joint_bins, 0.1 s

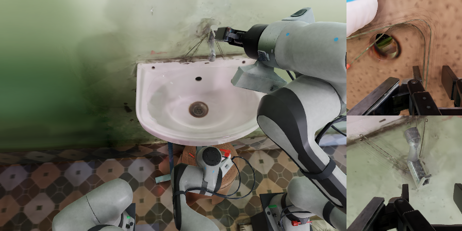R joints -4 -48 34 -109 17 123 40, 330 -17 1071, 76 29 -58, -5 92 39, 55. L joints 30 -68 -107 -140 -87 133 -61, 237 -29 370, 26 -5 -96, -69 69 -22, 30. Camera -156 178 1511, 51 -7 -86, -8 -100 4

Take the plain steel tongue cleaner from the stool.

128 128 128 128 128 128 128 161 126 129 130 126 128 128 128 86
